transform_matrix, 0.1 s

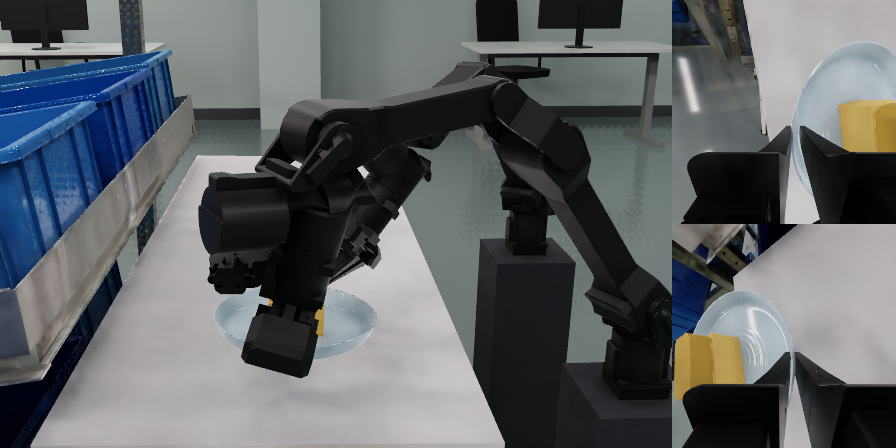R 397 208 110, 61 28 -74, -21 -84 -50, 2. L 435 383 113, 23 -34 -91, -17 -94 31, 6. Camera 410 1124 472, -4 -95 -30, -100 4 0
right matrix: 0.760 -0.212 0.614 0.397 -0.463 -0.840 0.284 0.208 0.456 -0.500 -0.736 0.110; gripper: 0.002
left matrix: 0.958 -0.172 0.228 0.435 -0.087 -0.935 -0.343 0.383 0.272 0.309 -0.911 0.113; gripper: 0.006

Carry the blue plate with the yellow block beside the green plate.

right matrix: 0.760 -0.206 0.617 0.395 -0.462 -0.838 0.289 0.205 0.458 -0.505 -0.732 0.115; gripper: 0.000
left matrix: 0.958 -0.172 0.228 0.434 -0.087 -0.936 -0.340 0.379 0.272 0.306 -0.912 0.115; gripper: 0.000
